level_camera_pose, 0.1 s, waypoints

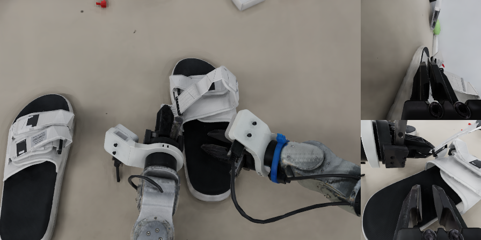R 51 628 273, -80 44 41, 43 -4 90, 19. L -26 614 325, 5 28 96, 21 -94 27, 2. Camera 661, 0 89 45, 100 0 0
R513657318420544541543496590019 L494653331505528596521406527002

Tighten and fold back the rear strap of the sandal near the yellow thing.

R516663315424553538545500590019 L489653330505528596521406527000
